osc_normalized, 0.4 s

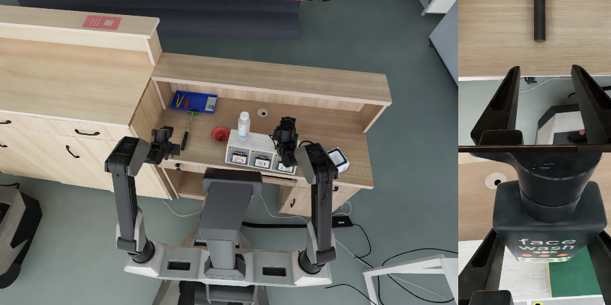R 521 -241 208, 90 -17 -41, -19 -98 -3, 62. L 443 273 140, 67 -7 -74, -10 -100 0, 44. Camera -152 -27 1104, 51 3 -86, 6 -100 -1

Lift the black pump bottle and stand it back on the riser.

[0.021, 0.279, -0.146, -0.011, 0.010, -0.016, 0.59, 0.000, 0.000, 0.000, 0.000, 0.000, 0.000, 0.14]
